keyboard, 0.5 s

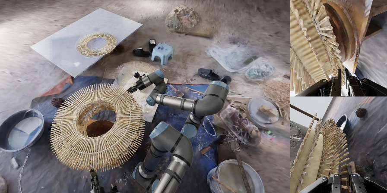R -164 881 608, -86 38 -33, 17 83 53, 15. L -306 878 79, -47 41 78, -14 84 -53, 11. Camera 1284, -1 83 55, 100 1 0

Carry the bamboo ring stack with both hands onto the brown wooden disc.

R> a8 f6 s22 x15 L> a4 f6 s23 x11
